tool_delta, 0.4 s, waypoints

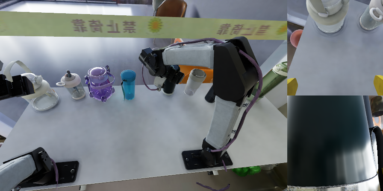R 176 396 514, 62 52 59, -69 0 72, 94. L -408 306 241, -21 87 44, 90 0 44, 93. Camera 542, 4 76 65, 100 -5 0

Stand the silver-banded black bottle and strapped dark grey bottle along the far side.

R499508463498499502500 L500500500500500500501
